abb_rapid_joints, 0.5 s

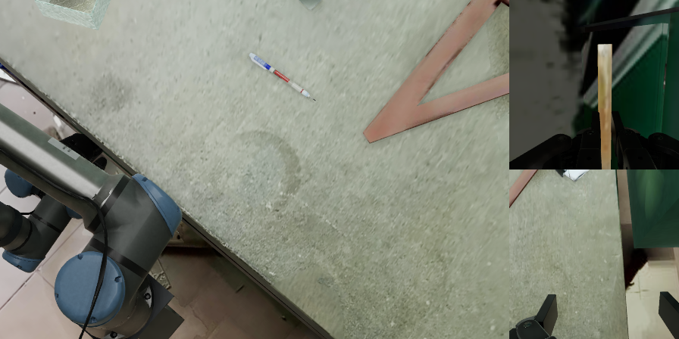R joints -73 -53 -113 -77 81 14, 371 -320 410, 47 -2 -88, -1 -100 2, 88. L joints 9 -161 -135 15 39 -166, 289 595 -233, 79 0 -62, -62 1 -79, 12. Camera 85 -34 1262, 22 19 -96, 64 -77 0
T_ROB_R: MoveAbsJ [-73.1,-53.4,-112.6,-77.0,80.9,13.9], vmax, fine, tool0;
T_ROB_R: g_MoveTo 87.6;
T_ROB_L: MoveAbsJ [9.0,-161.2,-135.2,14.7,38.7,-165.8], vmax, fine, tool0;
T_ROB_L: g_MoveTo 11.8;

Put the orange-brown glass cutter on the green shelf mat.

T_ROB_L: MoveAbsJ [8.2,-162.6,-134.2,15.9,38.5,-167.0], vmax, fine, tool0;
T_ROB_L: g_MoveTo 0.1;
